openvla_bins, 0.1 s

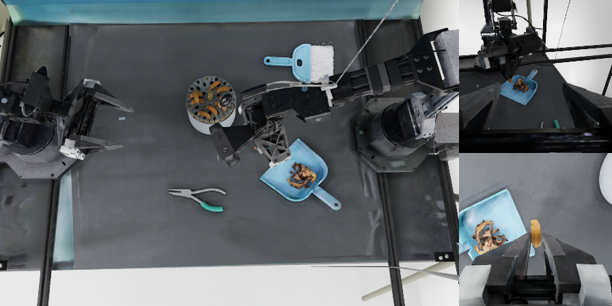R 73 -24 891, -3 29 96, -47 -85 25, 9. L -209 -51 738, 98 19 -2, -19 94 -28, 67. Camera 993, 1 -28 -96

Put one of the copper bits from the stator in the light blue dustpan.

139 144 139 128 128 124 0 128 128 128 128 128 128 253
